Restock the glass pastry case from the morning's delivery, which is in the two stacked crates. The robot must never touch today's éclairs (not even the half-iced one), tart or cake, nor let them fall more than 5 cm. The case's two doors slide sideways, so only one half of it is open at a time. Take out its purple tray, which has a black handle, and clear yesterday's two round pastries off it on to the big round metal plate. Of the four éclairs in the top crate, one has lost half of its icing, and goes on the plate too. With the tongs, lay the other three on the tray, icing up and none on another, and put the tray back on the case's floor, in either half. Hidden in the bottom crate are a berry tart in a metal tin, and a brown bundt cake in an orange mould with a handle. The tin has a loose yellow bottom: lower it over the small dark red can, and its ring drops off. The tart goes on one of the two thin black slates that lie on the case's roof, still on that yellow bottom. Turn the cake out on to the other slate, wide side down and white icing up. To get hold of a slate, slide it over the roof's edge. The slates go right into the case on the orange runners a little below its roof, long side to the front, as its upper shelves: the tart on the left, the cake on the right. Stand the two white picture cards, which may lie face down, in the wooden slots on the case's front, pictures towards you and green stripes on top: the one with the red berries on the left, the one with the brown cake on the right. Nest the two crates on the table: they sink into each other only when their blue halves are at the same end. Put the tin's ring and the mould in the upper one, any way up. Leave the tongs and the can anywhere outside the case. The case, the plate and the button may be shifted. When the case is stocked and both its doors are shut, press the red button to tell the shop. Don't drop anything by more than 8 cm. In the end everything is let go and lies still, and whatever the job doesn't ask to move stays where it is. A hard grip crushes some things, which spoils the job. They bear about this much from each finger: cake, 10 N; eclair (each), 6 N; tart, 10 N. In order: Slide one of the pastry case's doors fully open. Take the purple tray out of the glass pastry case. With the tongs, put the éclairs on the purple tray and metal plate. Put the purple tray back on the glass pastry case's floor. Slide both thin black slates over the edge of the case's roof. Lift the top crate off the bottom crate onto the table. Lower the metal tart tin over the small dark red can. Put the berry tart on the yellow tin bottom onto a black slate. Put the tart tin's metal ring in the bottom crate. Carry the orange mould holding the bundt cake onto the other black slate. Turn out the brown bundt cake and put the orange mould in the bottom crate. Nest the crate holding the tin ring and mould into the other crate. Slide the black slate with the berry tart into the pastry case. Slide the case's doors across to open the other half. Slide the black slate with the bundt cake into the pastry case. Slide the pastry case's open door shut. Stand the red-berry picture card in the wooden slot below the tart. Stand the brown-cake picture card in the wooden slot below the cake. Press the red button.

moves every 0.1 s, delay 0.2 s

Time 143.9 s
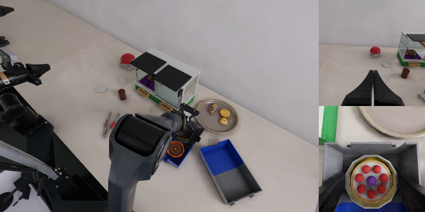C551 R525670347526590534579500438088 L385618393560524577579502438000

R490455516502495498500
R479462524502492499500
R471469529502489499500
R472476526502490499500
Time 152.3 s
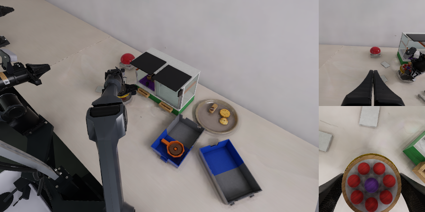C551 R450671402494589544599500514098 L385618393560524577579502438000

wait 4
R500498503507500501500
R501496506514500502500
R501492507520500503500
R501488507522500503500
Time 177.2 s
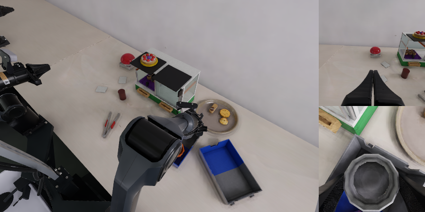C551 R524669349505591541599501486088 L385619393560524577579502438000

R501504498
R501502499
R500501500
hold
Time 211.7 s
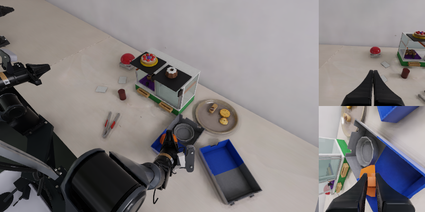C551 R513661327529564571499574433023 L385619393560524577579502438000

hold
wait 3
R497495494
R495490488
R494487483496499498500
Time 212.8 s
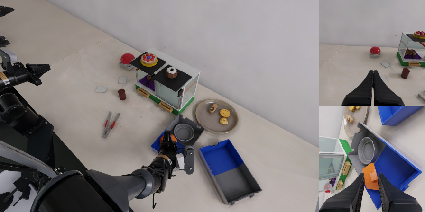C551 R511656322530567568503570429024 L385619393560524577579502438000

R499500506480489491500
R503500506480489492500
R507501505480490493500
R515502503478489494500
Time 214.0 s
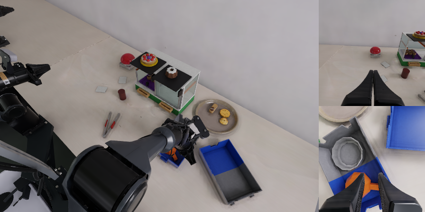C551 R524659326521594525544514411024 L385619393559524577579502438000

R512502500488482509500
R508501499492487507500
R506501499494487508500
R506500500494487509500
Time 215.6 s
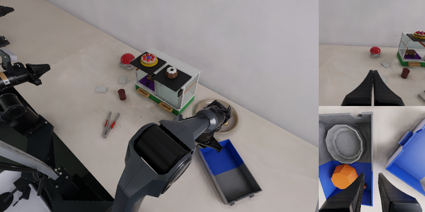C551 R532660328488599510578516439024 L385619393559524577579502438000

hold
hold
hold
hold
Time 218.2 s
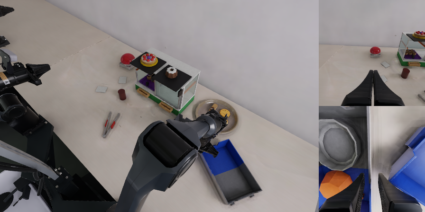C551 R530670328486599509577517439024 L385619393560524577579502438000

hold
R500500500499500500476
R500500500499500500476
R500500499499500500489
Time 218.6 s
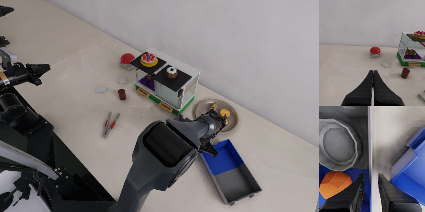C551 R530671328486599509578516439007 L385619393560524577579502438000

hold
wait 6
R501486500
R501473500501501500498
R503462492501508500498
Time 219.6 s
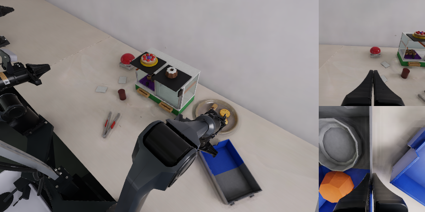C551 R530671328486599509578516439003 L385619393560524577579502438000

R506453486502515499498
R508454480502521499498
R510459475502524499498
R508467474502525500498
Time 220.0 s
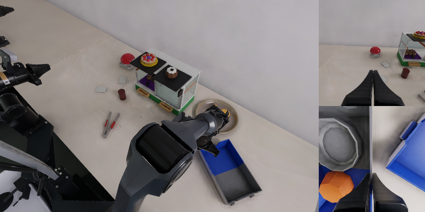C551 R532659324488599510568515428003 L385619393560524577579502438000

R505473474501525500498
R503479477501525500498
R503482480502525500498
R505486484502526500498
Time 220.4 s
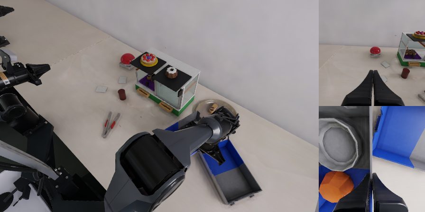C551 R534653317491599512549515414003 L385619393560524577579502438000

R506489488502526499498
R507492491502526499498
R509494493502525498498
R511495494503526498498
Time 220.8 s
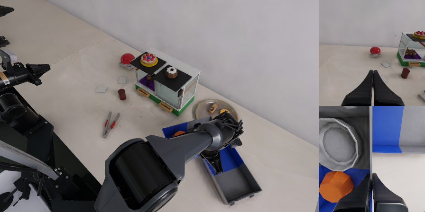C551 R534651312493599513523514404003 L385619393560524577579502438000

R512496494503526497498
R512495494503526497498
R512495494503526496498
R512495495503526496498
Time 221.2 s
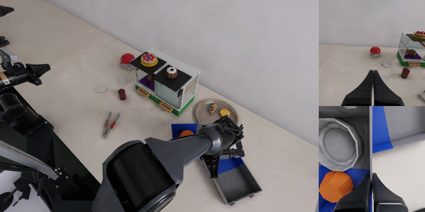C551 R536652310496599513496513401003 L385619393560524577579502438000

R512494495503526496498
R512494495503526496498
R513494494503526496498
R513494494503525496498
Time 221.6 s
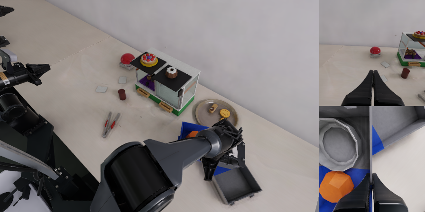C551 R539653308501599512466512407003 L385619393560524577579502438000

R513494494503525496498
R513494494503525496498
R514494494503526496498
R514494493503526496498
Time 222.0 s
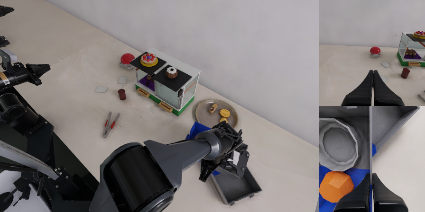C551 R541654306504599511445511418003 L385619393560524577579502438000

R514493493503526496498
R513494493503525496498
R513495494502525496498
R513495494502523496498
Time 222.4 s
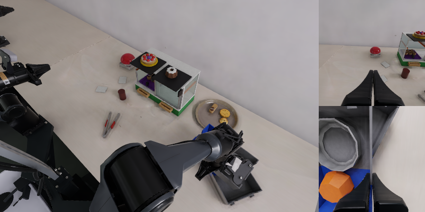C551 R543654304508599509424512436003 L385619393560524577579502438000

R512495495502521496498
R511496496502518496498
R511496496502516496498
R511498497502513496498
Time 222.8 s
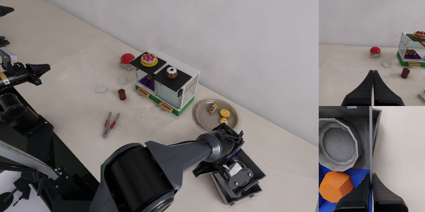C551 R545655302511599505411512456003 L385619393560524577579502438000

R510501498502510496498
R509501499502507496498
R508502499502504497498
R506503499502502497498
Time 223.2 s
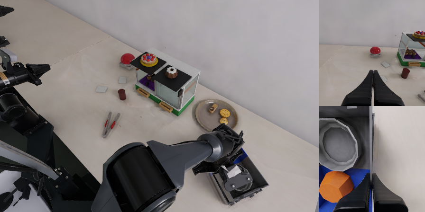C551 R546656301512599504406513467003 L385619393560524577579502438000

R506504500502500497498
R506503500502500497498
R506500500502500497498
R506497500502500497498
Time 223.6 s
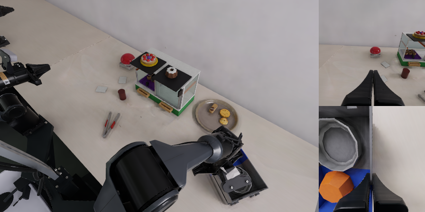C551 R546658301512599504406513469003 L385619393560524577579502438000

R506496500501500497498
R506495501501500497498
R505495501502500497498
R505496501502500497498
R504496500
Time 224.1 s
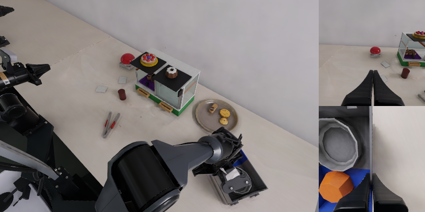C551 R547659301513599504406514469003 L385619393560524577579502438000

R502496500
R501497500
hold
hold
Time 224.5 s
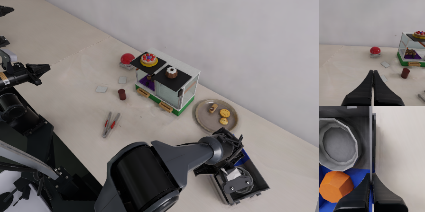C551 R548658301515599506406516470003 L385619393559524577579502438000

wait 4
R499500501
R499501502
R498501503
R498501504
R498501503
R499501502
R499501502
R499501502
R499502502
R499504502
R499505501
R499506501
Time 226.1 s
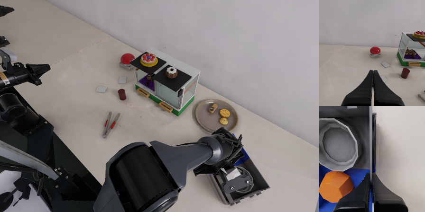C551 R548658301515599506406516469003 L385619393560524577579502438000

R499506500
R500507500
R500507500
R500508500
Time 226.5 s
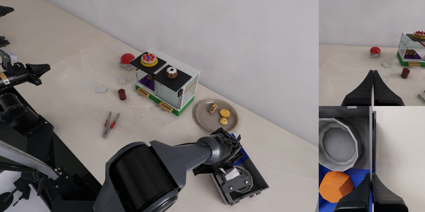C551 R548659301516599506406517470003 L385619393560524577579502438000

R499510499
R499511499
R499510499
R500510500
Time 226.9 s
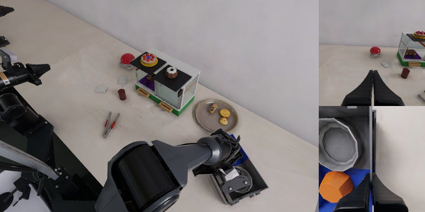C551 R548661301516599506406517469003 L385619393560524577579502438000

R500511500
R500510500
R499508499
R499505499
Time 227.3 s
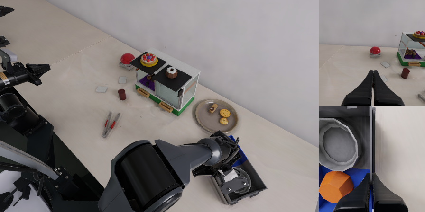C551 R548663301516599506406517470003 L385619393560524577579502438000

R499504499
R500504499
R499504499
R499503499
hold
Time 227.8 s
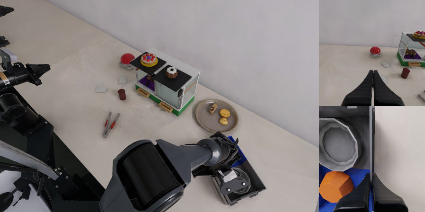C551 R548664301516599506406517469003 L385619393560524577579502438000

hold
hold
R500500500499500501533
R500500500499500501533
R500500500500500501523
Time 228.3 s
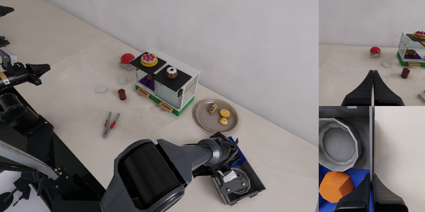C551 R548664301516599506406517469011 L385619393560524577579502438000

R498501499499500501505
R498501499
R498501499
R499501500
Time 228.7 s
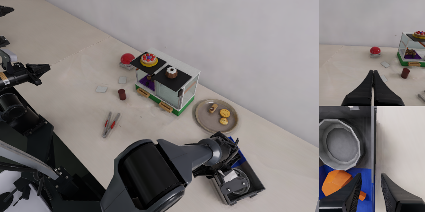C551 R548664302516598506406517470034 L385619393560524577579502438000

R499501500
hold
R495485499500498500500
R491469498500495500500
R487466501501488497500
R486470505502481495500
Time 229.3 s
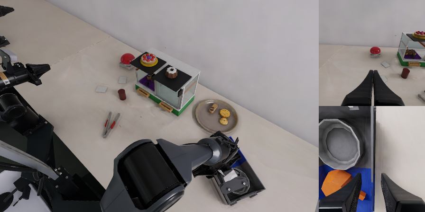C551 R547661301516599505407517468034 L385619393560524577579502438000

R485481508502477494500
R482488507501476494500
R482491507501476493500
R485490507502476492500
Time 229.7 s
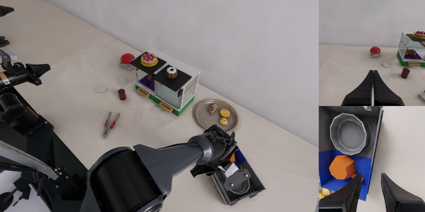C551 R543653303519598510417521449034 L385619393560524577579502438000

R486490508502476491500
R486490508502476490500
R485490507502476490500
R486490507502476490500
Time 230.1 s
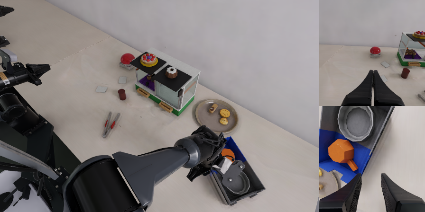C551 R537649305524596517437529427034 L385619393560524577579502438000

R486490506502476489500
R486491506502476489500
R485491506501476488500
R486491506501477488500
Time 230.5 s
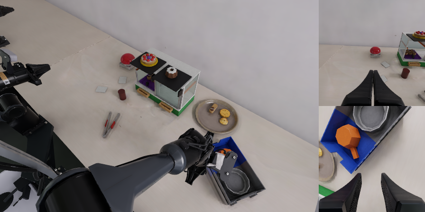C551 R532647306528593524462534414034 L385619393560524577579502438000

R486492505501477487500
R486492505501478487500
R487492507501478486500
R488493509501478486500
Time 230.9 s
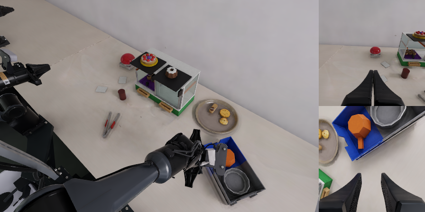C551 R528645307532590530486536408034 L385619393560524577579502438000

R490493513501478486500
R491494517501478486500
R492494521502478486500
R493494524503478485500
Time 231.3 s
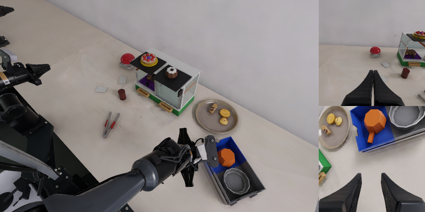C551 R524643310535585539517535408034 L385619393560524577579502438000

R494493527503478485500
R494493529503479485500
R493494530503479484500
R492497529502480484500
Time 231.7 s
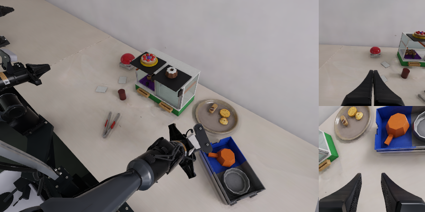C551 R521642318536580548541533415034 L385619393560524577579502438000

R491497528502480484500
R491496528502481484500
R490496527502481483500
R489495527502481483500
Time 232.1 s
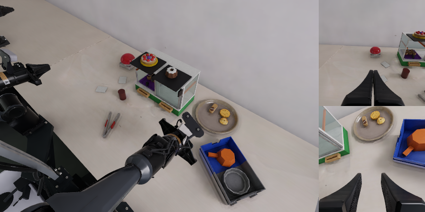C551 R518641328536573559566524429034 L385619393560524577579502438000

R489495526502481482500
R488494525501481481500
R487494524502482480500
R486494523502482480500
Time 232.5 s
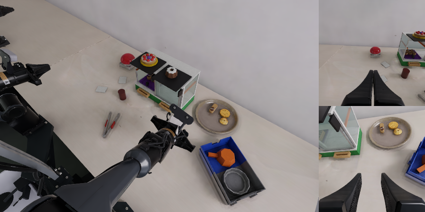C551 R514640335535567566581514443034 L385619393560524577579502438000

R486494522502484479500
R486493521502485480500
R486493520503486479500
R486493519503486479500
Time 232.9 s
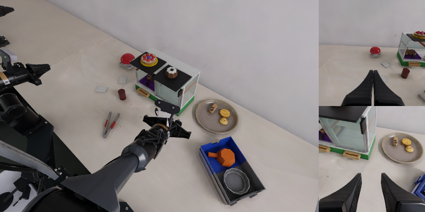C551 R509638343533559574593496462034 L385619393560524577579502438000

R485493517503487479500
R485492516503487479500
R484492515503488478500
R484492514503488478500
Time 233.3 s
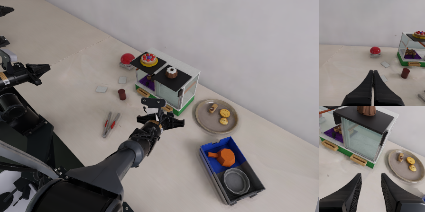C551 R503637349531550581595476479034 L385619393560524577579502438000

R483491513503489477500
R484491512503490477500
R484491510504491477500
R485491509504491477500
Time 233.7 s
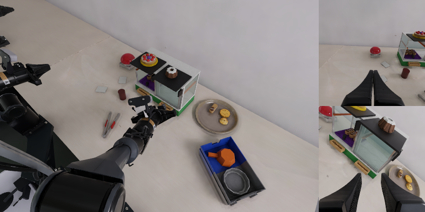C551 R496635355528542586589454493034 L385619393560524577579502438000

R485491511504492476500
R486490514504492476500
R488489519504494476500
R490486524505494476500
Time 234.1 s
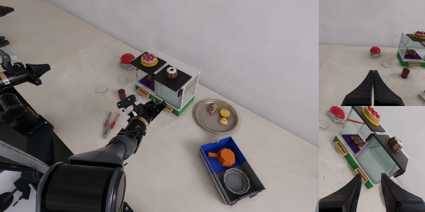C551 R489633359526533591575434503034 L385619393560524577579502438000

R491483531506495475500
R493482536506496475500
R493484539506496475500
R494486539506497475500
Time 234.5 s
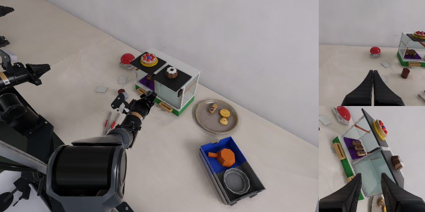C551 R484631370524523594551415508034 L385619393560524577579502438000

R493488537507498475500
R492489534507499477500
R496490523506500484500
R497491519505500486500
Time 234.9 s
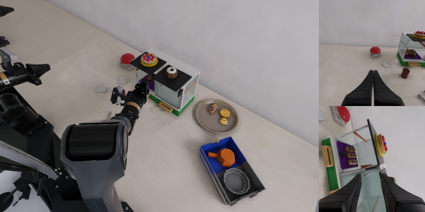C551 R481631381523514596530405507034 L385619393560524577579502438000

R498491517505501487500
R497491515505501488500
R498492513505501490500
R499492510504501491500
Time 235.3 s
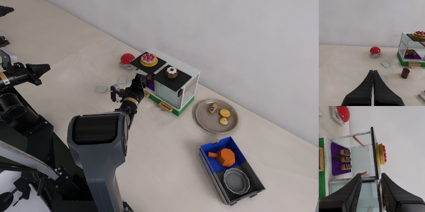C551 R479631387522509597516401506034 L385619393560524577579502438000

R500492509504502492500
R500492507504502494500
R500492507504502494500
R501492507505502494500
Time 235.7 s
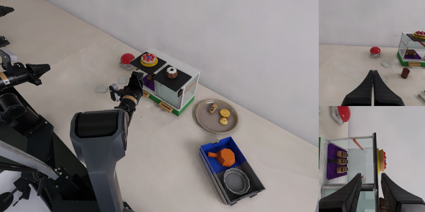C551 R477631391522506597506400505034 L385619393560524577579502438000

R501492507505502494500
R502492504504502496500
R503492501504502498500
R504491500504502499500
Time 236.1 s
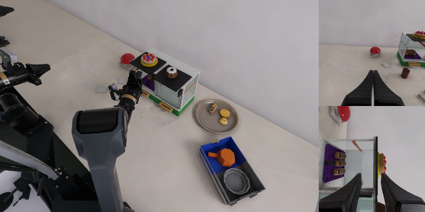C551 R476631393522504598501400504034 L385619393560524577579502438000

R505491500504502499500
R505491499503502500500
R505491499503502500500
R504493499503502500500
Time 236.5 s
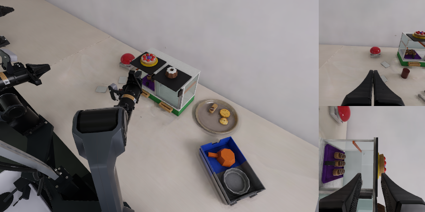C551 R476631393522503598501400503034 L385619393560524577579502438000

R503493500
R502495500
R501498500
hold
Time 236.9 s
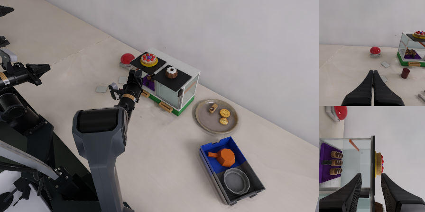C551 R477630393523501597501400501034 L385619393560524577579502438000

hold
R502498507
R503496513501501500500
R503498513
R503505513
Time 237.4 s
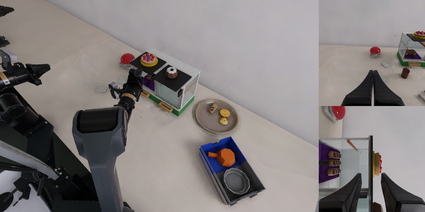C551 R477626396523497597500400497034 L385619393560524577579502438000

R503510512496500500500
R504510512496500500500
R503510509496500501500
R503509508497500501500
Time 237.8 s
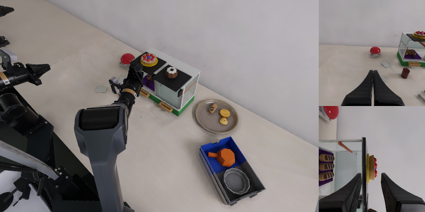C551 R478626399524497597500400497034 L385619393560524577579502438000

R503510508497500501500
R504509509497500500500
R504509509497500500500
R503509506497500500500
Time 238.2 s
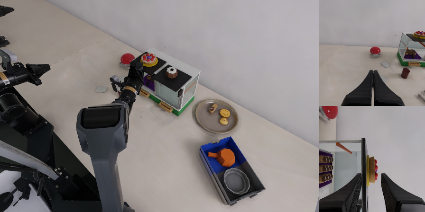C551 R478626401524497597501400497034 L385619393560524577579502438000

R502510503497500500500
R501510502497500500500
R501509501497500501500
R501509501497500501500
